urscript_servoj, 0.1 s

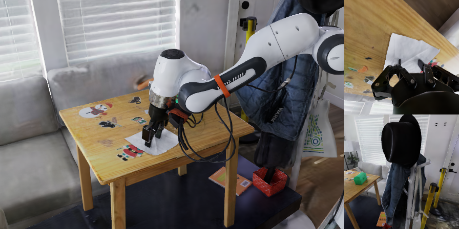R joints 16 24 17 -98 -15 133 28, 617 363 10, 23 5 -97, -23 97 0, 60. Camera -124 1045 691, 60 -63 -50, -72 -69 0
servoj([0.2831, 0.4111, 0.3036, -1.7063, -0.2689, 2.3159, 0.4929])
rq_move(80)

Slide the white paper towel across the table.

servoj([0.2696, 0.4698, 0.2869, -1.6700, -0.2706, 2.3359, 0.4618])
rq_move(81)
